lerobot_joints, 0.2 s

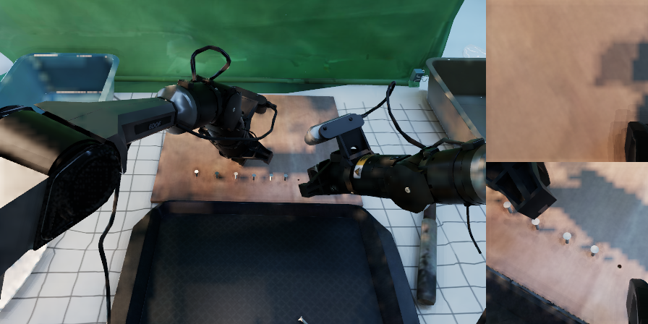R joints 27 102 -48 -1 -6 1, 392 -99 76, 64 32 -70, 45 -89 1, 6. L joints -30 130 -99 0 37 0, 473 29 29, 38 -21 -90, -50 -87 -1, 0. Camera 0 47 531, 67 -3 -74, -1 -100 3
{"right_j1.pos": 27.1, "right_j2.pos": 101.8, "right_j3.pos": -48.1, "right_j4.pos": -1.2, "right_j5.pos": -6.1, "right_j6.pos": 1.2, "right_grip.pos": 6, "left_j1.pos": -30.1, "left_j2.pos": 129.9, "left_j3.pos": -98.7, "left_j4.pos": 0.4, "left_j5.pos": 37.2, "left_j6.pos": 0.1, "left_grip.pos": 0}

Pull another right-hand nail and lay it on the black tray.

{"right_j1.pos": 27.8, "right_j2.pos": 101.0, "right_j3.pos": -48.0, "right_j4.pos": -0.3, "right_j5.pos": -3.8, "right_j6.pos": 0.3, "right_grip.pos": 4, "left_j1.pos": -29.8, "left_j2.pos": 128.9, "left_j3.pos": -96.5, "left_j4.pos": 0.1, "left_j5.pos": 34.7, "left_j6.pos": 0.1, "left_grip.pos": 0}
